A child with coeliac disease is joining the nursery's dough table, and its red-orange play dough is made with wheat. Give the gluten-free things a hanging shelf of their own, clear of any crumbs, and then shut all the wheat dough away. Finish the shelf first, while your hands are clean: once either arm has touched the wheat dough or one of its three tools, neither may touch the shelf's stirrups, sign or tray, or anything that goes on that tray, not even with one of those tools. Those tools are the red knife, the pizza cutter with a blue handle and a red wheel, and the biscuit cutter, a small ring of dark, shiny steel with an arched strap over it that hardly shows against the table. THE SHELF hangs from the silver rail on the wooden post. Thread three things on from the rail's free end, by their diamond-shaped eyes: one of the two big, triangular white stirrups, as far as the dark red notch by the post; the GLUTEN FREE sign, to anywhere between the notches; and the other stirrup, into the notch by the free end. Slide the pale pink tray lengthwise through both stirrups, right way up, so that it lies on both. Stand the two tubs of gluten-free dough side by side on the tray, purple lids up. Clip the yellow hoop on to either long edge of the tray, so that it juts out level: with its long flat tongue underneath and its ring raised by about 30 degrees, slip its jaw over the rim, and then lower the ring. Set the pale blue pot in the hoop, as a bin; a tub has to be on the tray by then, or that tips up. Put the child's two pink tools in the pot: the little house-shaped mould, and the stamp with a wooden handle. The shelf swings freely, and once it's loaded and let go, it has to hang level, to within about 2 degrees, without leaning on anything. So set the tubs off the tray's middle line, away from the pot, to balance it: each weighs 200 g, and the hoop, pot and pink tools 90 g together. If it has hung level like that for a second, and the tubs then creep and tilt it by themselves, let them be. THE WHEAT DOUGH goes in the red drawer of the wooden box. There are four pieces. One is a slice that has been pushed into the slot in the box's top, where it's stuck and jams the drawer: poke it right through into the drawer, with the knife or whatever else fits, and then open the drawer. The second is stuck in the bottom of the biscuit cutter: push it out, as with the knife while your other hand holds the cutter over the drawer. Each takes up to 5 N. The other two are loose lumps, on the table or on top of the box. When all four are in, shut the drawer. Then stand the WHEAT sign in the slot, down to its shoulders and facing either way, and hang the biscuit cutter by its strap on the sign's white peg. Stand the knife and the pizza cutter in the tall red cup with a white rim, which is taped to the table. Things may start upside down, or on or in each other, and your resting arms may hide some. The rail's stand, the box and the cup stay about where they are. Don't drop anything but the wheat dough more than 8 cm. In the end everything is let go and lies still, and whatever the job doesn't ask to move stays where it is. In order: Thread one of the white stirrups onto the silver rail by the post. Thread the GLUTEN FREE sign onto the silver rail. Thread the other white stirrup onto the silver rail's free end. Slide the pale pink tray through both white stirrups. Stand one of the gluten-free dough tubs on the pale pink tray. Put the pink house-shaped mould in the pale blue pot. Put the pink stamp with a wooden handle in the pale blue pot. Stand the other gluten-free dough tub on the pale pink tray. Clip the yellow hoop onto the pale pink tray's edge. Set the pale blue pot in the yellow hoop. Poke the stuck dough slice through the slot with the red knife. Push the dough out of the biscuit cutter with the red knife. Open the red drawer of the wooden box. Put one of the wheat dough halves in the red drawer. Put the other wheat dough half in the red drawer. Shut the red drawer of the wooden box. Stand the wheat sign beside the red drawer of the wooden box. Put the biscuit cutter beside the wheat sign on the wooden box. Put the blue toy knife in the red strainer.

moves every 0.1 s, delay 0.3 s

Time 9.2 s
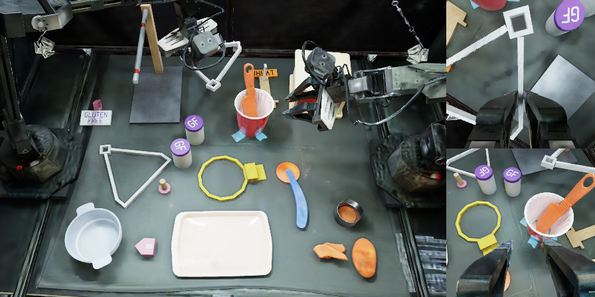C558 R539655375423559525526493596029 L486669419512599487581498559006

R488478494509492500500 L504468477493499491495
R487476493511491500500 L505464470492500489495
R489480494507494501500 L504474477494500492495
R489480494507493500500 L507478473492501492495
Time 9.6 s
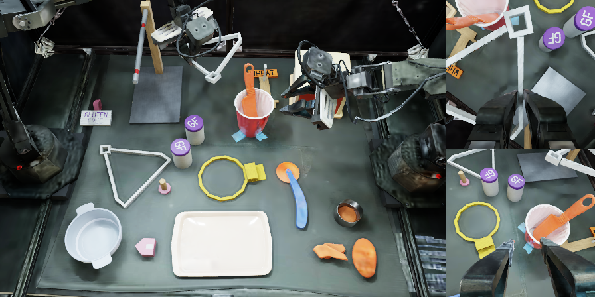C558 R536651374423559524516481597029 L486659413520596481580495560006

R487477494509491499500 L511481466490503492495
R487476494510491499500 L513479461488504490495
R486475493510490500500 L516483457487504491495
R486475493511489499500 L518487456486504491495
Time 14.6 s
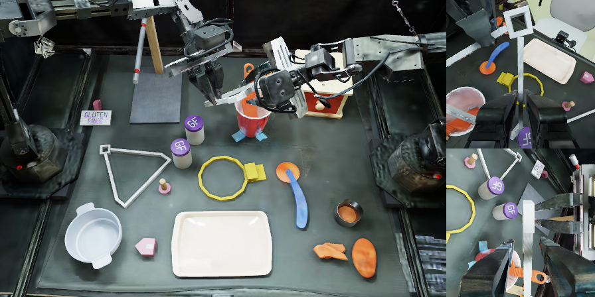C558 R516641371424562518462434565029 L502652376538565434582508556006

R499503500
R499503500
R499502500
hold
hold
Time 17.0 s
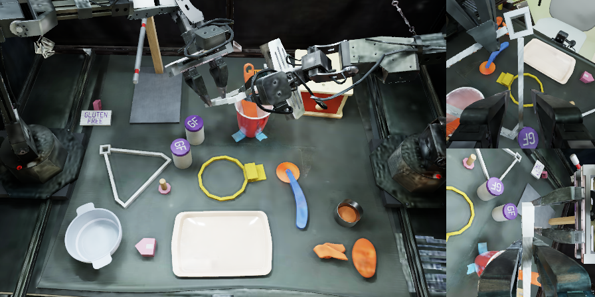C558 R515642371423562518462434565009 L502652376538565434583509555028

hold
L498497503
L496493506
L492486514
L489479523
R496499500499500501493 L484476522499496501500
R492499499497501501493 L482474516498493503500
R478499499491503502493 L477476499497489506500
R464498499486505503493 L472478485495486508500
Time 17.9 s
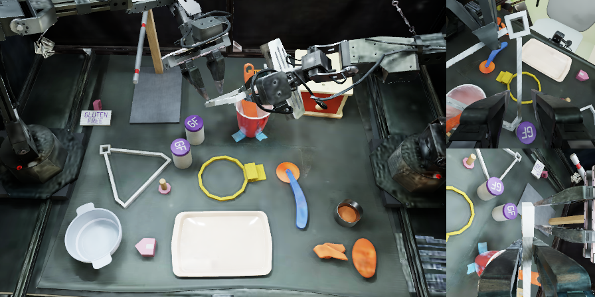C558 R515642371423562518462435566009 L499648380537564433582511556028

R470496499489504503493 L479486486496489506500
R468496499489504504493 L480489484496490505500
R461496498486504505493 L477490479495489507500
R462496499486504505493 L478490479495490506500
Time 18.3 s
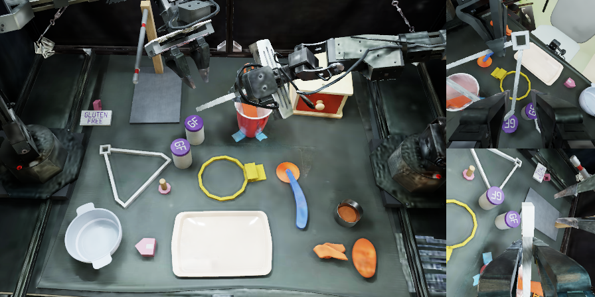C558 R507643371423563514466443575009 L491640378541564435572521566028

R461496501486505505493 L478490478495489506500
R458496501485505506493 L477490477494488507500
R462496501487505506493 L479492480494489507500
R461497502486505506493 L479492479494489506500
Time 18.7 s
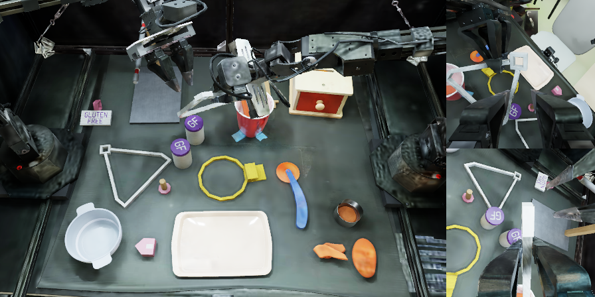C558 R496643371422562508473454585009 L484637371544563437560531573028

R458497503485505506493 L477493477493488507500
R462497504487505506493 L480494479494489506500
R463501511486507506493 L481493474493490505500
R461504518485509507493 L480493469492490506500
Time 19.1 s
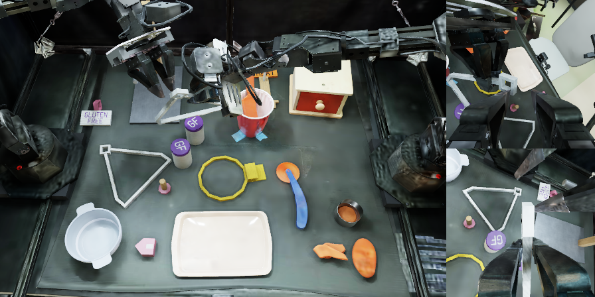C558 R481645369419559501479471593009 L474633364549563440542543580029

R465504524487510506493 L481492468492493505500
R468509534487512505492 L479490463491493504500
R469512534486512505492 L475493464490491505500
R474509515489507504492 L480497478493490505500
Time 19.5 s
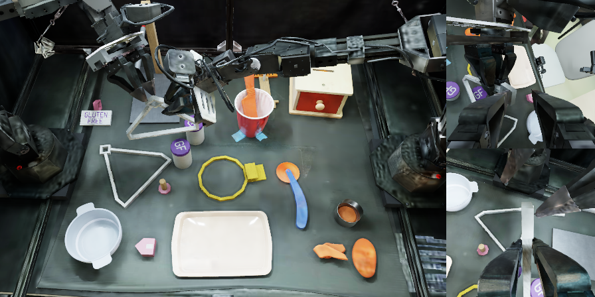C558 R470649367417555496484484597009 L468630358554562443527551582030

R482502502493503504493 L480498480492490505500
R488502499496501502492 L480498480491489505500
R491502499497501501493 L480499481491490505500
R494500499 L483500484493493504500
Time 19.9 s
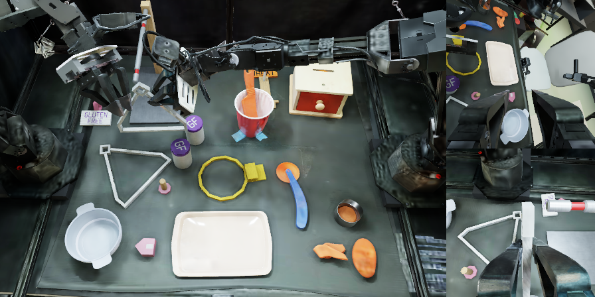C558 R462654378415552499497497600009 L460626347557559443515561578030

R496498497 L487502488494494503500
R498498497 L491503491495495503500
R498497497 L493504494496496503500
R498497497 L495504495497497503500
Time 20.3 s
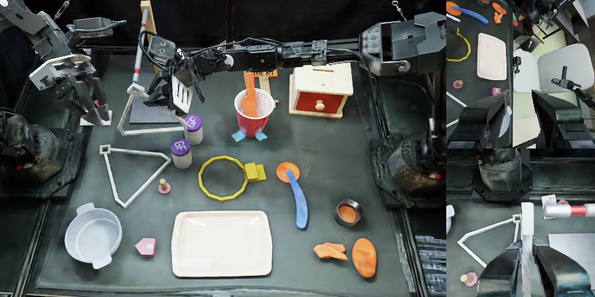C558 R461655378414552499499499600009 L452623340561555443505569572030

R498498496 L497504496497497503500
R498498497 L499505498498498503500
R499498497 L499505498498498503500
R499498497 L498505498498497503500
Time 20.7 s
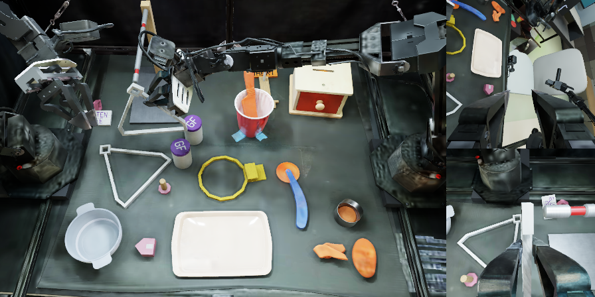C558 R460655378414552499499499600009 L449622337563553443501573568030

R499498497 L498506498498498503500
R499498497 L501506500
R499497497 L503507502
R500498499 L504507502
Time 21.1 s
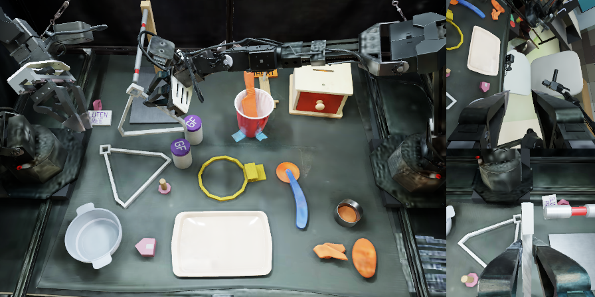C558 R460655378415552499499499600009 L447622335563552442499575566030

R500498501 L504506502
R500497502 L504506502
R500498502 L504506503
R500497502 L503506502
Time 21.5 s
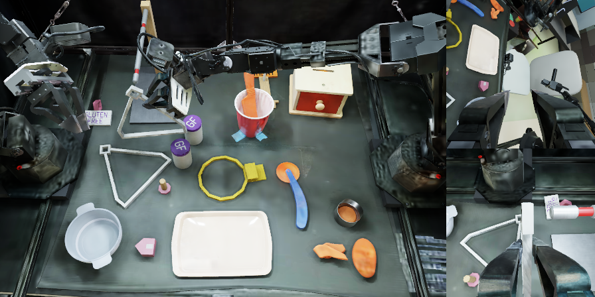C558 R460655377415552498498500600009 L447622335563551442499575566030

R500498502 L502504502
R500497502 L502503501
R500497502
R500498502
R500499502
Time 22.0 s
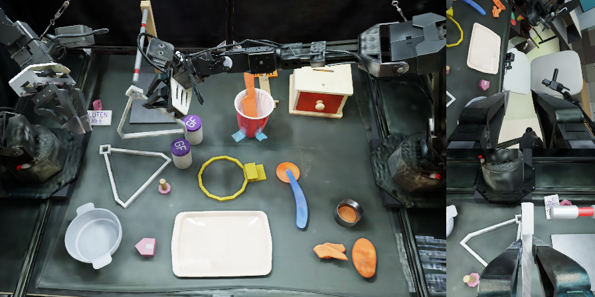C558 R460655377415552498498499600009 L448623335562553442497575566030

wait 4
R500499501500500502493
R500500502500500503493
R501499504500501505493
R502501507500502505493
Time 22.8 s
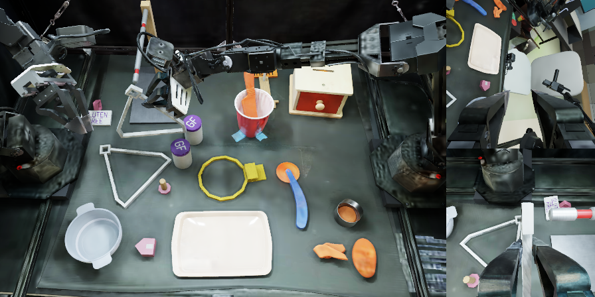C558 R460654377414551498498499600009 L448623335563553443497575566030

R503500508500502505493
R503499507499502505493
R504499505499502503493
R504499503499502502493
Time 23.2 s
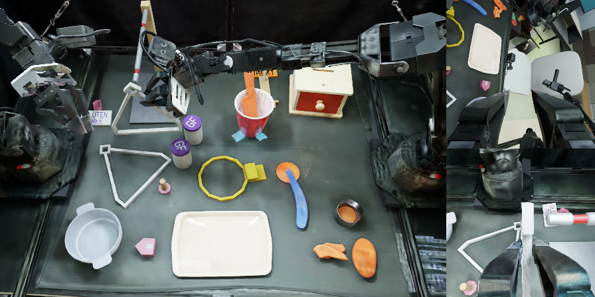C558 R459653378411545499498498600009 L448623335563553443497575566030

R504500501
R504499500
R504499500
R504498500
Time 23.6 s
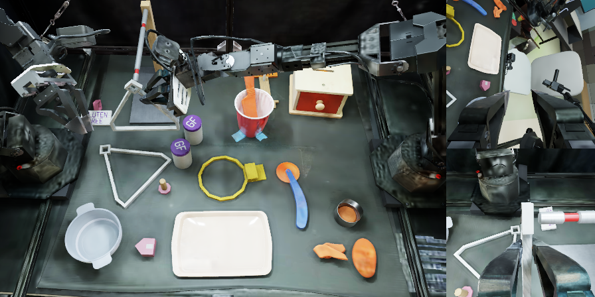C558 R459653380409542501500498600009 L448623335563553443497575566030

R503500500
R502501500
hold
hold
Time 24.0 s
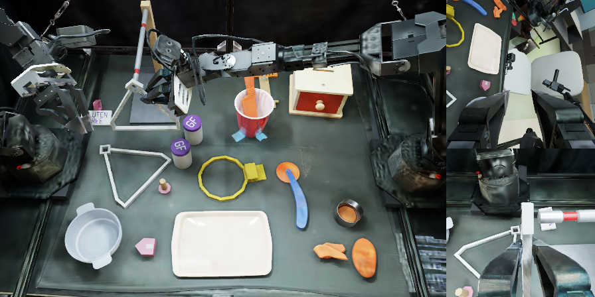C558 R459653379409542500500498600009 L448623335563553443497575566030

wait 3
R500500501
R500500502
R500500505
R500500507
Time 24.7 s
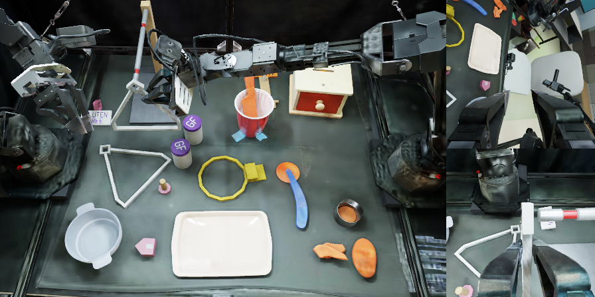C558 R460653379409542501500498600009 L448623335563553443497575566030

R499499506
R499499506
R498500505
R498499506
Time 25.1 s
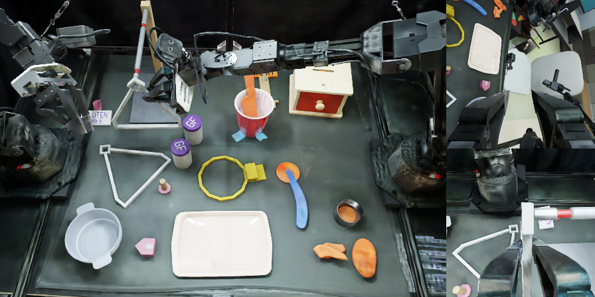C558 R460653381409542501500498600009 L448623335563553443497575566030

R498499507500501500493
R497499507
R497499507
R498499507
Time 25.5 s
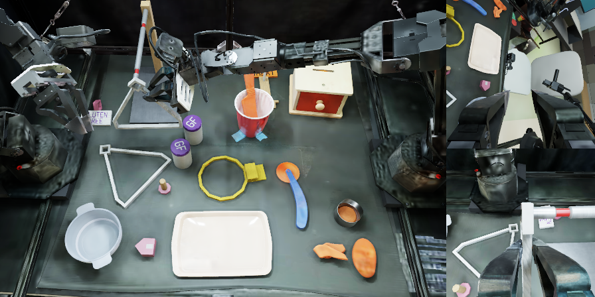C558 R460653381409542500499498600009 L448623335563553443497575566030

R498500507
R498500506
R498500505
R499501505
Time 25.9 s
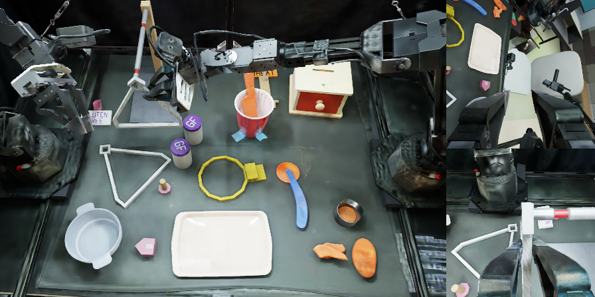C558 R460653381409542500499498600009 L448623335563553443497575566030

R500502504
R500501504
R500501503
R500501503
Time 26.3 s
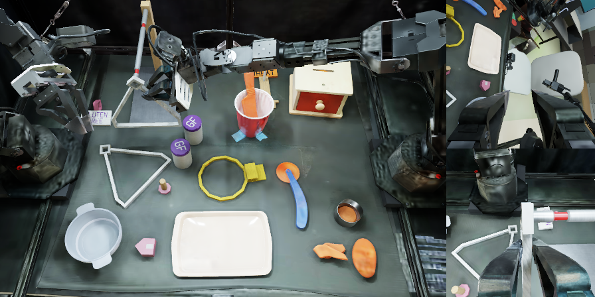C558 R460653382409542500499498600009 L448623335563553443497575566030

R500502501
R499501493
R499501491
R499501491
R499501494
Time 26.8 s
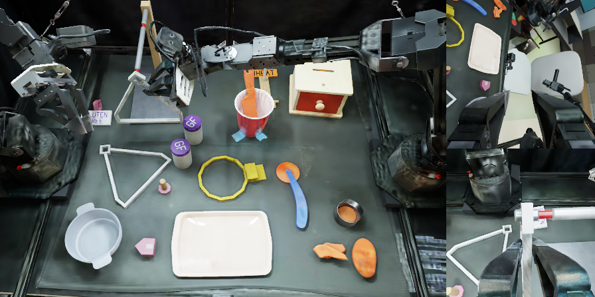C558 R460653385409542502501498600009 L448623335563553443497575566030

R499501497
R498501502
R498501506
R499502509500498500493
R500503512
R500502512
R500501510
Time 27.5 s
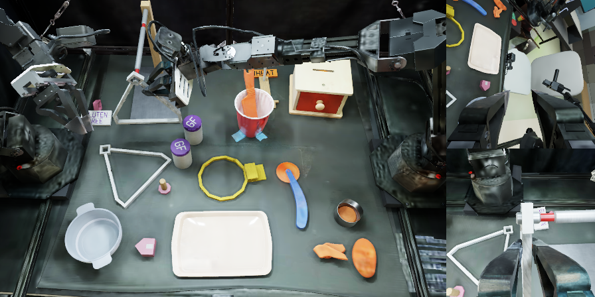C558 R459653385409542500499498600009 L448623335563553443497575566030

R499501508
R499501507
R500500507
R500502506
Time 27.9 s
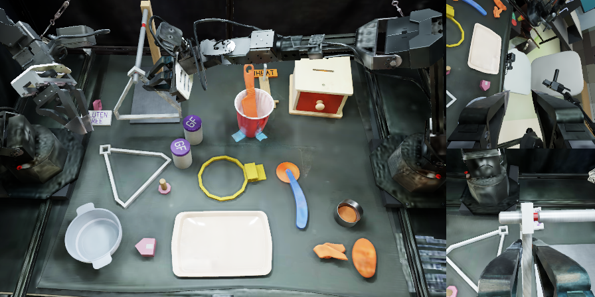C558 R459653389409541500499498600009 L448623335563553443497575566030

R500501504
R500501503
R501501503
R501502503
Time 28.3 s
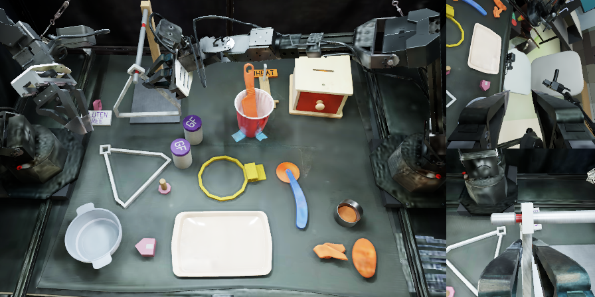C558 R459653391409541500499499600009 L448623335563553443497575566030

R501502503
R501502503
R501502503
R501502502
R501501502
R501501503
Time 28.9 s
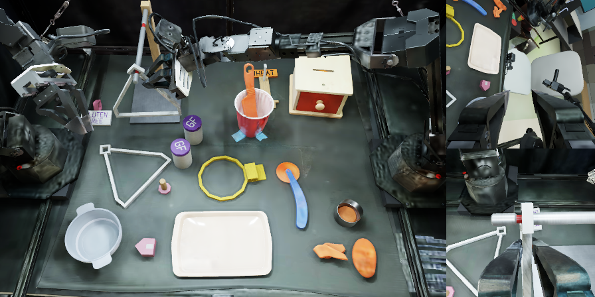C558 R459653391409541499498498600009 L448623335563553443497575566030

R501501503
R501501502
R501501502
R501501502
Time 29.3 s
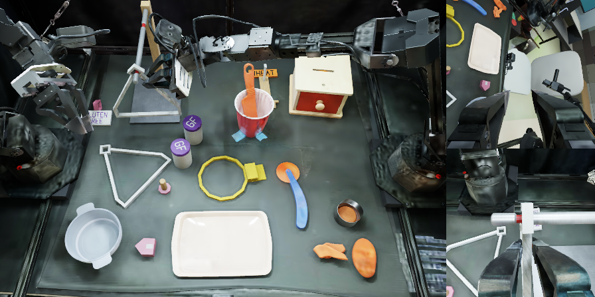C558 R459653391409541499498498600009 L448623335563553443497575566030

R501500502
R501500502
R501500502
R500501502
R501500502
R501501502
hold
R500501500
R500501498
R501500496
R501501493
R501501492
R501501492
R500501492
R500499492
R500500492
R500499492
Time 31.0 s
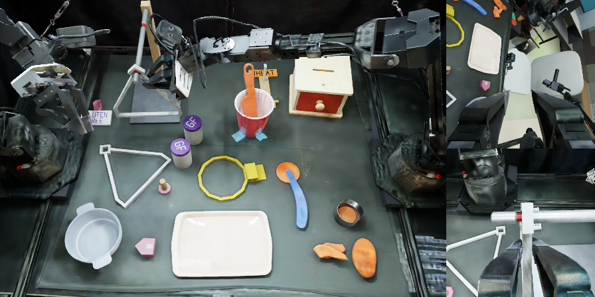C558 R459653391409541500499498600009 L448623335563553443497575566030

R500499492
R500500492
R500499493
R499498494
